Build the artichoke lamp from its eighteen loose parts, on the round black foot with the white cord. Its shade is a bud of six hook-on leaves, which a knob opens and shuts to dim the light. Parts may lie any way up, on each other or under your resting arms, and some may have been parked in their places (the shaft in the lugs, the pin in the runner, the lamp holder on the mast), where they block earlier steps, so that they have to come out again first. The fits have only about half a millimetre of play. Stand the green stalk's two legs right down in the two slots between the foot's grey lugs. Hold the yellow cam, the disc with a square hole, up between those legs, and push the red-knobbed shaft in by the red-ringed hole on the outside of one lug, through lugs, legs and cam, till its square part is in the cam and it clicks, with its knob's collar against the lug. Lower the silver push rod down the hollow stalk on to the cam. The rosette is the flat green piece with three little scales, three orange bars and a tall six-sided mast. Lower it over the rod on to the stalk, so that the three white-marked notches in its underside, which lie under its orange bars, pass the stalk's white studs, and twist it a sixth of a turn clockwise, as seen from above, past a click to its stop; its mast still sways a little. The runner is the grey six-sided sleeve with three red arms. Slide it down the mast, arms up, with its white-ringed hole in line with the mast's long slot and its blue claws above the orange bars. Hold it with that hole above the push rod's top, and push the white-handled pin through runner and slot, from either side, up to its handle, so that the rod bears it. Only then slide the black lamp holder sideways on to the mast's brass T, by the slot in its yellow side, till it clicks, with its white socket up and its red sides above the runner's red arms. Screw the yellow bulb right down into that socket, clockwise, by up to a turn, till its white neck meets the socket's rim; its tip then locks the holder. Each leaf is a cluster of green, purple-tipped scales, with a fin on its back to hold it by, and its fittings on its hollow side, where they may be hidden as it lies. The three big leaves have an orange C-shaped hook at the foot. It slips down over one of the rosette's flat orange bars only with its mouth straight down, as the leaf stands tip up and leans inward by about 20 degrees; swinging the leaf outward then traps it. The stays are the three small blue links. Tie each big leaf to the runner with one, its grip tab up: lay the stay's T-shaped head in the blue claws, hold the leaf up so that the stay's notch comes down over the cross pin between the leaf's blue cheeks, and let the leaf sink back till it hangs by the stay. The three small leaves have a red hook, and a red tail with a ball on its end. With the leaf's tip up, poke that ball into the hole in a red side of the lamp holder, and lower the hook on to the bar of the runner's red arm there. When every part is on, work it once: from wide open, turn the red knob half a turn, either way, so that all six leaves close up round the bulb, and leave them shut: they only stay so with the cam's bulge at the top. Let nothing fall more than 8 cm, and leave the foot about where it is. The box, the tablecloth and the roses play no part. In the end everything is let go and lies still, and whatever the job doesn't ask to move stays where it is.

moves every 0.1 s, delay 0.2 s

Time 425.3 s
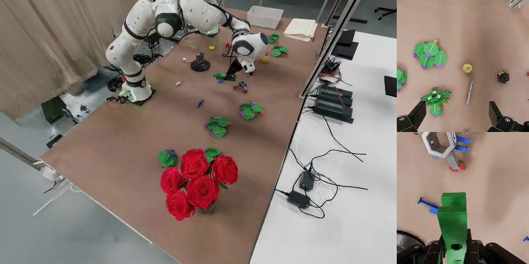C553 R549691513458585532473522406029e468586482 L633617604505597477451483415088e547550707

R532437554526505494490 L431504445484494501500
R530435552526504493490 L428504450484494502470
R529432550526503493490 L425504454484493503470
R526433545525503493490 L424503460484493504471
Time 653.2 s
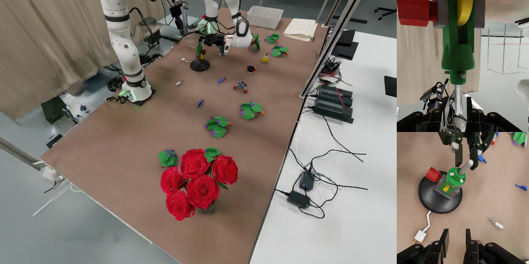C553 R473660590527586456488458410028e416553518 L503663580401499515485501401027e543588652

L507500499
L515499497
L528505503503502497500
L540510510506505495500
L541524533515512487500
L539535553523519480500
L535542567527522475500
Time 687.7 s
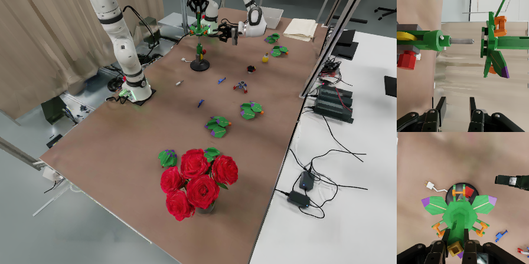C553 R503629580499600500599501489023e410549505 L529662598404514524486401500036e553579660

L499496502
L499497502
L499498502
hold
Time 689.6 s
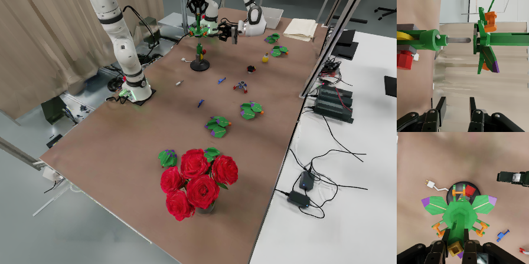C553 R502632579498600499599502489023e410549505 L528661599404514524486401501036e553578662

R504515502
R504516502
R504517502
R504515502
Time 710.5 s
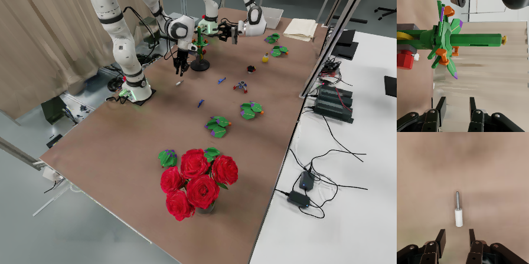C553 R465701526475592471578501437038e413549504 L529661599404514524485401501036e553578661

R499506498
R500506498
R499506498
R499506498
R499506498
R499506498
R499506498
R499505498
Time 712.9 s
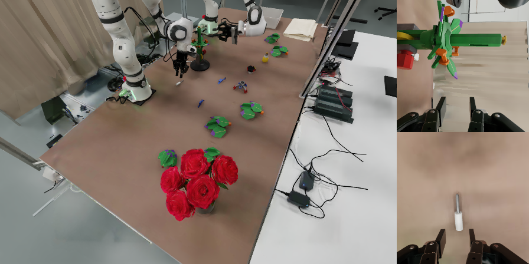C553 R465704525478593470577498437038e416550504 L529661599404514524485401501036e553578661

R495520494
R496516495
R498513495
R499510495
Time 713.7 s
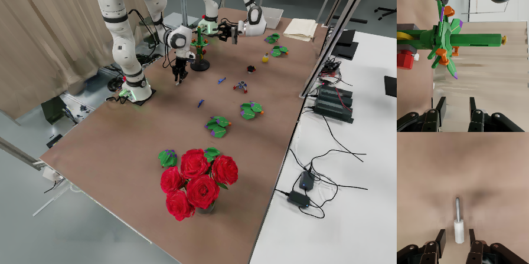C553 R462713523477593471578500437038e424552505 L529661599404514524485401501036e553578661

R499509494
R499506494
R500504495
R501502496
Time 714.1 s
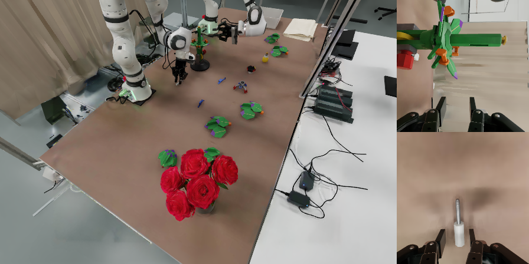C553 R462716522477593471578500437038e426553505 L529661599404514524485401501036e553578661

R502500496
R502500496
R502500496
R502500496
R502500496
R502500496
R502500497
R501500498
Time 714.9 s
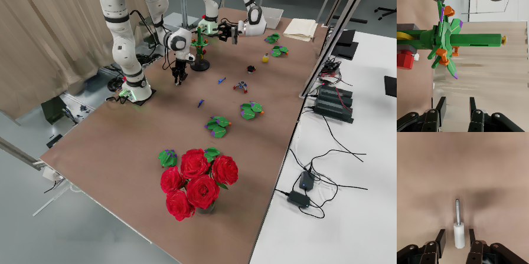C553 R462716522477593471578500437038e426553505 L529661599404514524485401501036e553578661

hold
hold
hold
hold
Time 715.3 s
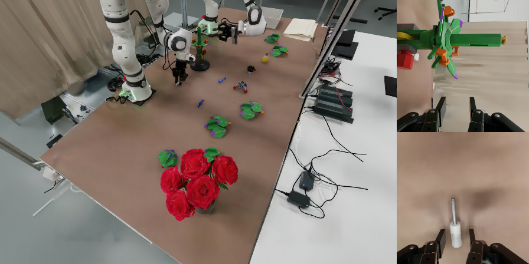C553 R462716521477593471577499436038e426553505 L529661599404514524485401501036e553578661

hold
hold
hold
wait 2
R500500500500500500462
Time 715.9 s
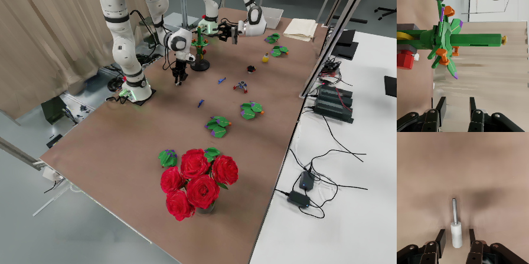C553 R462716521477593471577499437038e426553505 L529661599404514524485401501036e553578661

R500500500500500500462
R500500500500500500464
R500500500500500500481
R500500500500500500486
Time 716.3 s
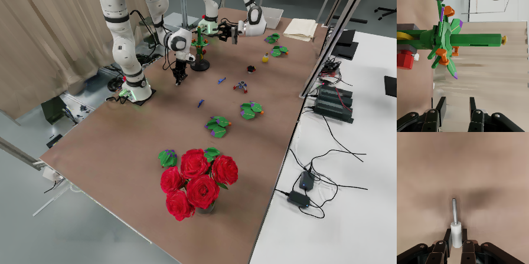C553 R462716521477593471577499437014e426553505 L529661599404514524485401501036e553578661

R500500500500500500486
R500500500500500500486
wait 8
R500493500
R500487500
R501478502501507499490
R502469504502515499490
R506468507503530497490
R510470509503541496490
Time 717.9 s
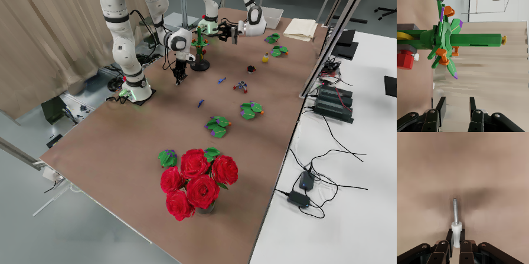C553 R462714522475593475571500430014e424552504 L529661599404514524485401501036e553578661

R514477509503550495490
R516483509503554496490
R519487509503556497490
R523489510503556498490
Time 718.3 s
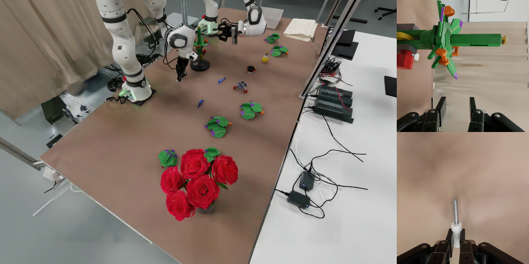C553 R465710525471595488537500407014e421551503 L529661599404514524485401501036e553578661

R526489508503557499490
R529490508504557499490
R531490506504557500490
R533490504504557501490
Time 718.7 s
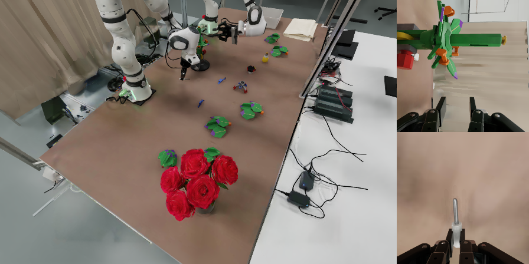C553 R472708526472596507480501402014e421551501 L529661599404514524485401501036e553578661

R533490501504555503490
R534491500504553503490
R533492499505549504490
R531493498505545504490
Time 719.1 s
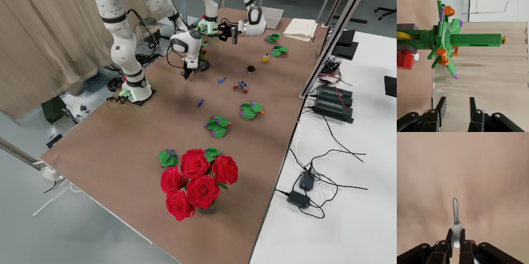C553 R480707525480595523431502428014e421551499 L529661599404514524486401501036e553578661

R528494498505540504490
R527495498505536503490
R524499499505530503490
R521503499505525503490
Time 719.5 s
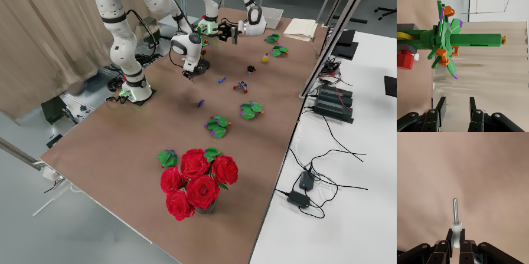C553 R487705523489594532407501463014e422551498 L529661599404514524486401501036e553578661

R517507502504517502490
R513510504503511501490
R511508506503507501490
R509504508503505500490
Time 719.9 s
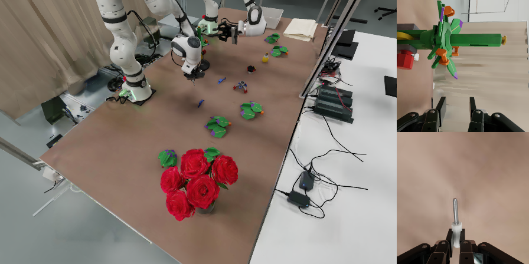C553 R490707521493594535402500480014e424552497 L529661599404514524486401501036e553578661

R510500508503504500490
R509497508503503499490
R509496508503503499490
R509496508503503499490
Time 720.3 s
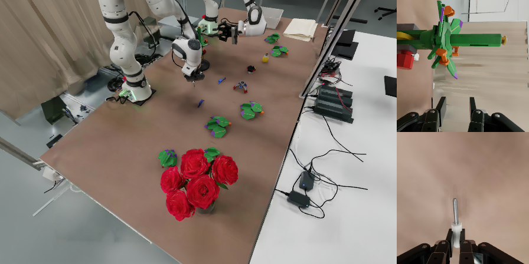C553 R490709520493594535402499482014e427552497 L529661599404514524486401501036e553578661

R508496508503503499490
R508496508503503499490
R508496508503503499490
R508496508503503499490
R508497508503503499490
R507497508503501499490
R504498506
R502499505
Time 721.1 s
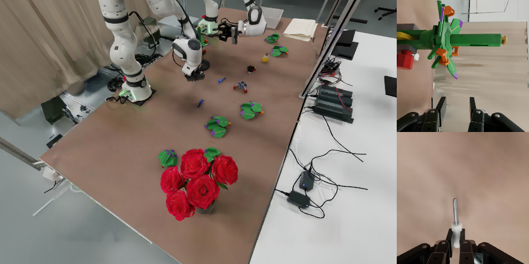C553 R492708521494593536401500485014e427552497 L529661599404514524486401501036e553578661

R501500504
R501500504
R501500504
R501500504
R501500504
R501500504
R501500503
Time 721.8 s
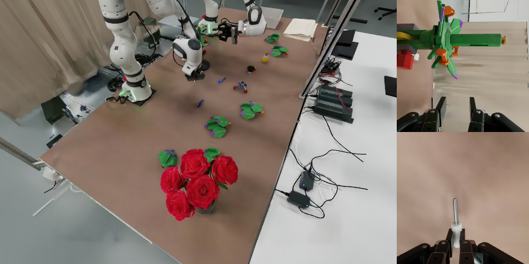C553 R492708522495593537401500485014e427552497 L529661599404514524486401501036e553578661

hold
hold
hold
hold
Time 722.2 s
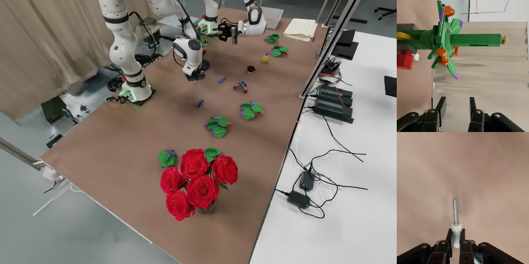C553 R493708523495593537401501484014e428553497 L529661599404514524486401501036e553578661

hold
R500504500501500501490
R500509500
R500510499
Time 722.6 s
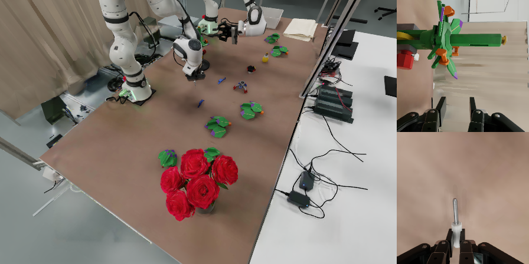C553 R492708523494592538401500484014e428553497 L529661599404514524486401501036e553578661

R500512499502501501490
R501512499
R502512499
R502510500
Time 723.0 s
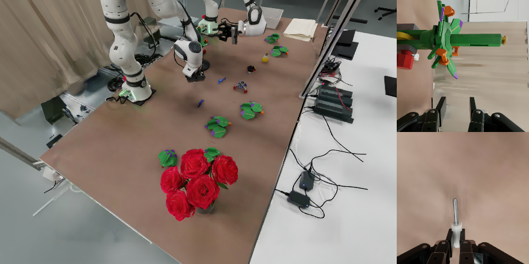C553 R492711523494591540401500485014e431554497 L529661599404514524486401501036e553578661

R502509500
R502508499
R502508498
R502509497
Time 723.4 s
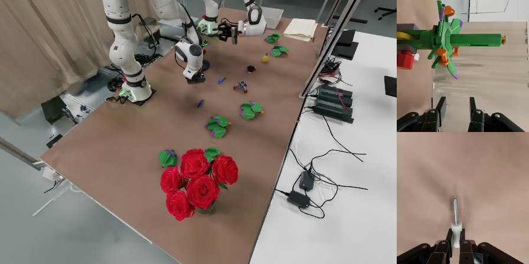C553 R492714524493591541401499485014e434555496 L529661599404514524486401501036e553578661

R502507496
R502505496
R502504496
R502503497
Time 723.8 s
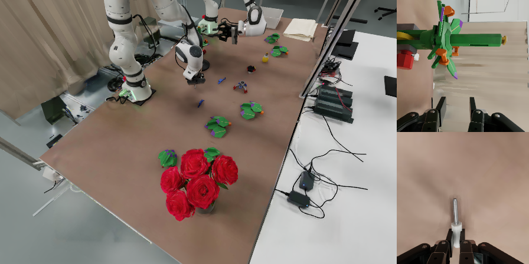C553 R492715524493591542401499485014e435556496 L529661599404514524486401501036e553578661

R502502497
R502502497
R502502496
R501502496
R501502496
R500502497
R500502498
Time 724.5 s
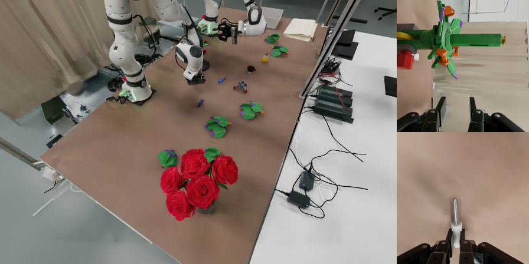C553 R492715523493591541401499485014e436556496 L529661599404514524486401501036e553578661

R500502498
R499502498
R499502498
R499502498
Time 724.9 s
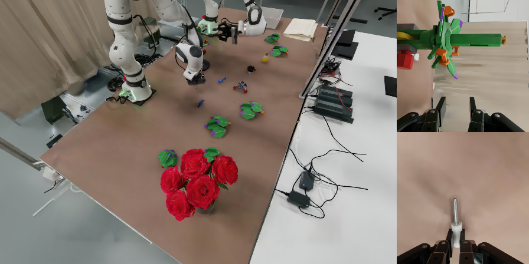C553 R493715523494591541401500485014e436556496 L529661599404514524486401501036e553578661

R499502498
R499501498
R499501499
R498501499
R498501499
R499501499
R500500500
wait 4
R500500500500500500517
R499500500500500500517
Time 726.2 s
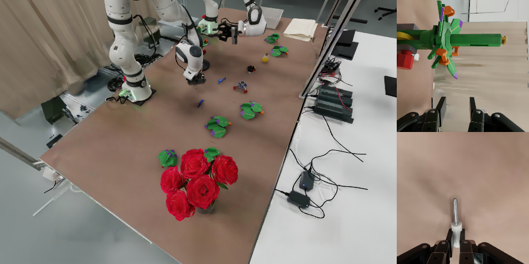C553 R493715523494591540401500485014e436556496 L529661599404514524486401501036e553578661

R499500500500500500517
R499500500500500500507
hold
hold
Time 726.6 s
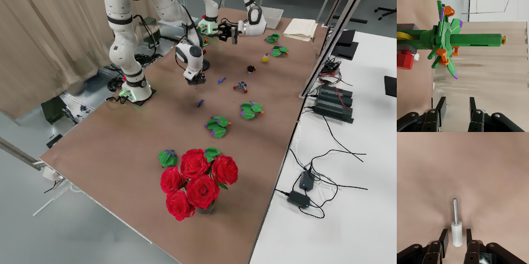C553 R493715523494591540401500485030e435556496 L529661599404514524486401501036e553578661

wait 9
R500492497
R501485493
R512471489500494498500
R523458485500489496500
R548456488499476492500
R569461492497465488500
R584472494495457485500
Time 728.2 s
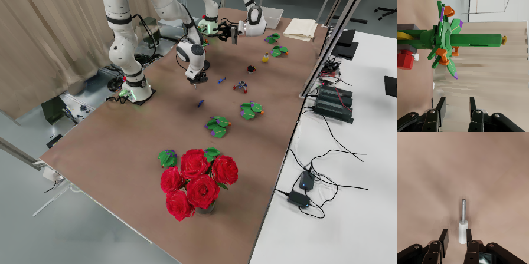C553 R499710521494592539403504474030e435556496 L529661599404514524486401501036e553578661

R591484493493452485500
R592497487490451487500
R592506481488451489500
R587511476487454491512
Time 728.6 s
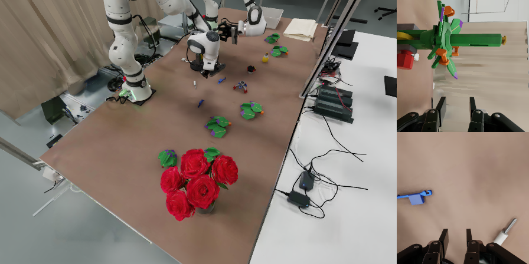C553 R524699520496595530428518433030e439558495 L529661599404514524486401501036e553578661

R582511474486457492512
R571508473485463494511
R563505472485467495500
R551502473485473496500
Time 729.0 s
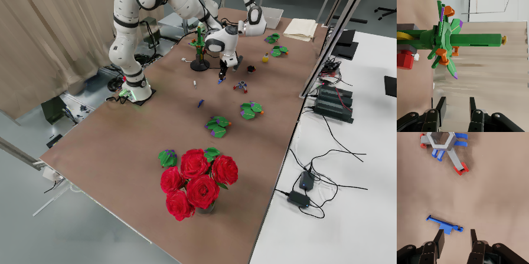C553 R548701516498598518467516407042e452567494 L529661599404514524486401501036e553578661

R544500474486478497500
R533500475488483498500
R526499477489487499500
R516500479491492500500
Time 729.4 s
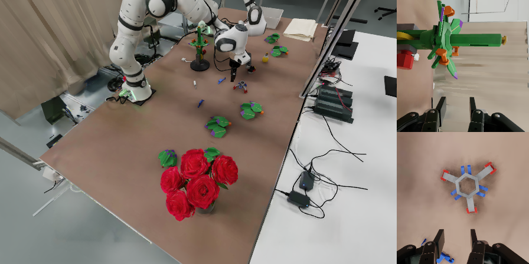C553 R561702512501600508491508401042e459573495 L529661599404514524486401501036e553578661

R510499481492495501500
R505499483493497502500
R503498483493498502500
R503498483493499502500
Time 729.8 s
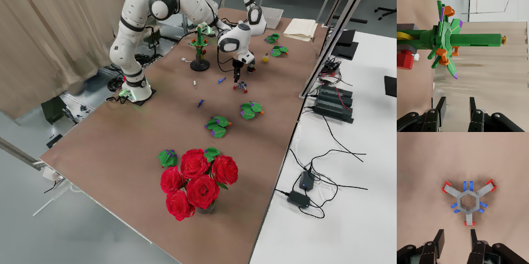C553 R565702511502600506497506400042e461575495 L529661599404514524486401501036e553578661

R503499483493499502500
R503499483493499502500
R503499483494499502500
R503499483494499501500
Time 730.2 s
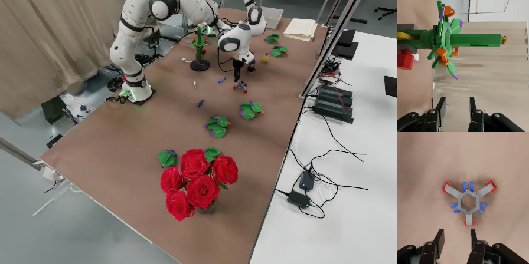C553 R565702511501600506497506400042e461575495 L529661599404514524486401501036e553578661

R503499483494499501500
R503499483494499501500
R503499483494499501500
R503499483494499501500
R502499486495500502500
R502499492496500501500
R502500498
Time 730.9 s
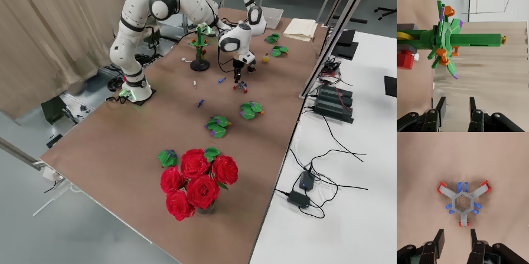C553 R565702508501600502499502400042e461576495 L529661599404514524486401501036e553578661

hold
hold
hold
hold
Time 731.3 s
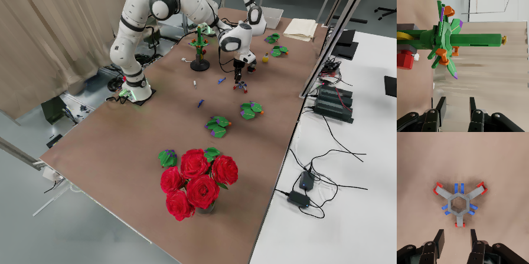C553 R565702507501600501500501400042e462576496 L529661599404514524485401501036e553578661

hold
hold
hold
hold
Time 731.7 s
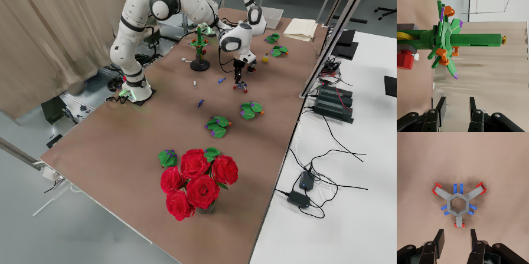C553 R565702507501600500499500400042e462576496 L529661599404514524485401501036e553578661

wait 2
R500508499
R499516499
R500522499
R501525499
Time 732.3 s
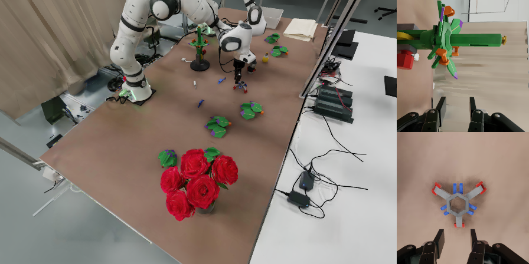C553 R565704507499600500498500400042e463577496 L529661599404514524485401501036e553578661

R503520500
R504517500
R505513501
R505510501
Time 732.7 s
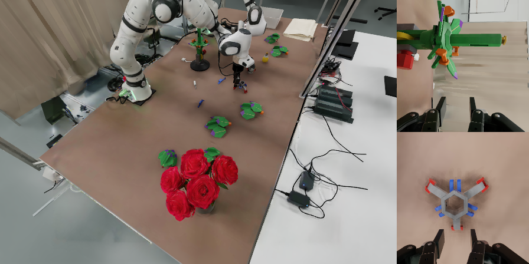C553 R564710507498600500498500400042e465580496 L529661599404514524485401501036e553578661

R505507501
R505507500
R504507500
R504509500
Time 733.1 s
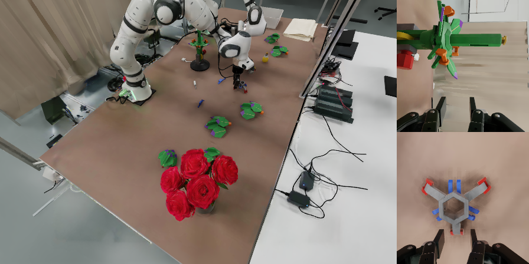C553 R564713507498600500498500400042e466581496 L529661599404514524485401501036e553578661

R504509501
R504507501
R504504501
R504502501
